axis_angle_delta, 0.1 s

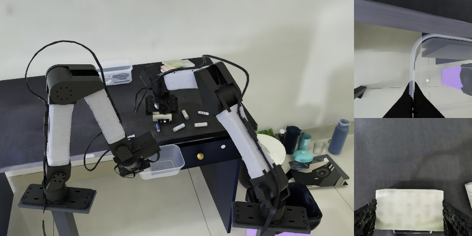R 443 61 31, 53 8 -84, 17 -99 1, 74. L 210 117 -43, 60 3 -80, 34 -91 22, 1. Camera -644 -117 819, 80 9 -60, 11 -99 0

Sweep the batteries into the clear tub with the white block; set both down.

right position: -4.7 -0.2 -0.1; rotation: 0.35 0.73 0.59 1.0; gripper: 5.5
left position: 0.0 -0.4 0.2; rotation: -0.98 -0.06 -0.20 1.2; gripper: 0.0
